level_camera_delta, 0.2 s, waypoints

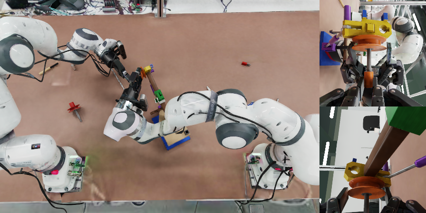R -104 833 480, 32 7 95, 5 100 -9, 64. L -164 833 457, 68 0 -74, 1 -100 1, 15. Camera 1042, -1 94 34, 100 1 0

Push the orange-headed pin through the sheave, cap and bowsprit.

R500500500500500500459 L506501502500499501485
